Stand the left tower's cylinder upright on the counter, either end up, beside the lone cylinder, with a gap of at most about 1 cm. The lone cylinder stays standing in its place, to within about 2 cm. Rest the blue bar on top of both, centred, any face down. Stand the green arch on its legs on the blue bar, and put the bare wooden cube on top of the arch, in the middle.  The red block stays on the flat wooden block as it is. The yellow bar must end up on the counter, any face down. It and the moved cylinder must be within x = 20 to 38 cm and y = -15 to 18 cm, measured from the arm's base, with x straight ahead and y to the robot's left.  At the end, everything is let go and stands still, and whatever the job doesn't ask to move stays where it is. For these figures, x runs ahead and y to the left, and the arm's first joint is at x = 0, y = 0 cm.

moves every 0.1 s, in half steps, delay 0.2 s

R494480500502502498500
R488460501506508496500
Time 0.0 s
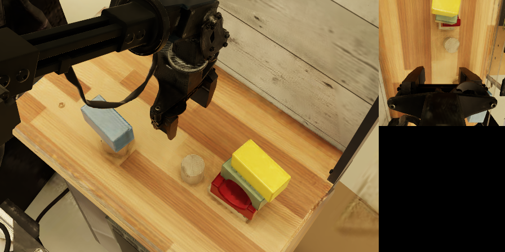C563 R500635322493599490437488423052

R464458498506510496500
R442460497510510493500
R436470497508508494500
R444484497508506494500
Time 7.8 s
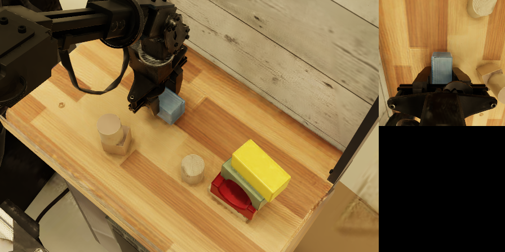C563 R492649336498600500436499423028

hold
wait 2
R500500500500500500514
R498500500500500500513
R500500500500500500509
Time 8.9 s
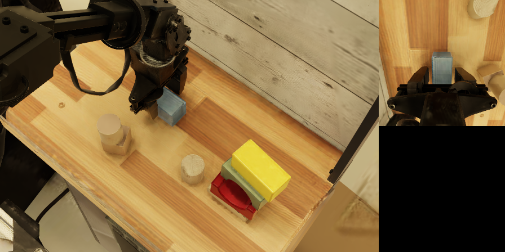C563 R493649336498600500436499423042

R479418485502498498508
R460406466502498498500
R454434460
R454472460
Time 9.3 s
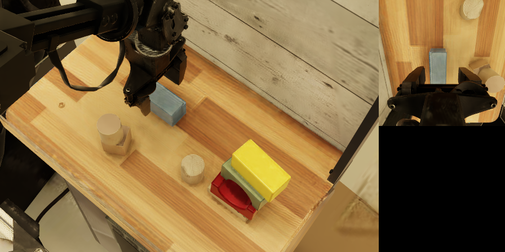C563 R489636332498600501435499424051

R460488468
R469490476498498496500
R475492479
R479494483
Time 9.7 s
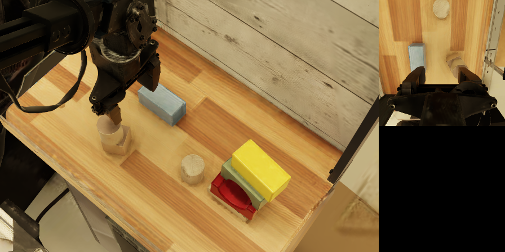C563 R483634326498600499436499424051

R483498487
R485502489
R485504491
R487504491
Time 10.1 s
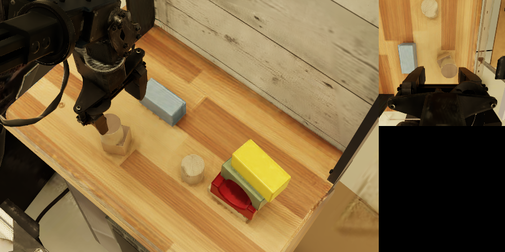C563 R480634323498600498436497423051

R487504491
R490502495
R492498498
R496496500
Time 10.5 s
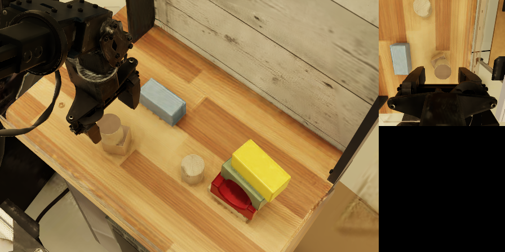C563 R478636322498600498436497423051

R496498500
R496498500
R496498500
R498498500
hold
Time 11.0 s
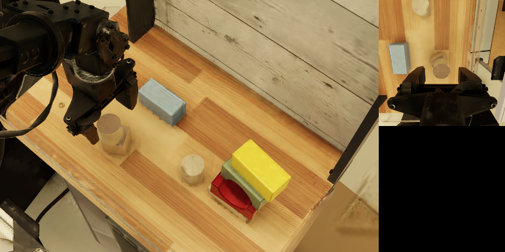C563 R478635322499600498436498423051

hold
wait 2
R500514500
R498530500498500502500
R498538498
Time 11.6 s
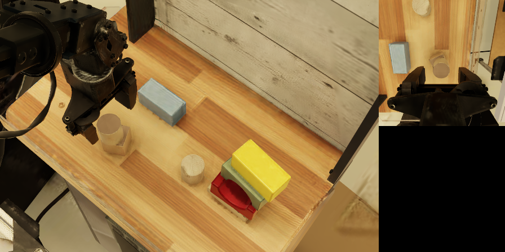C563 R478636322500600500436500423051

R498540496
R496534494
R496526496
R498516498496500502469
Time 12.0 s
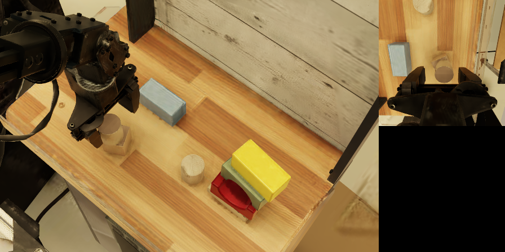C563 R478641322500600501436501423051

R498510498496500502469
R498506496498500502481
R498504498498500502493
R498506498498498502493
